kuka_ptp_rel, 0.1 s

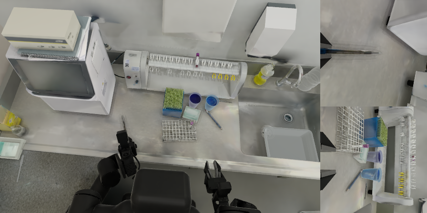R joints 10 -85 70 -140 -28 -30 -63, 257 -224 115, 95 16 -27, 17 -99 0, 29. L joints 18 22 -16 -139 63 45 77, 353 193 40, 67 23 -70, 34 -94 2, 9. Camera 62 6 1159, 41 3 -91, 9 -100 1

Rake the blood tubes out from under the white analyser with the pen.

R: GRIP(30.1)
L: PTP_REL {A1 2.54, A2 1.06, A3 3.58, A4 -2.06, A5 1.11, A6 1.88, A7 -1.87}
L: GRIP(0.0)
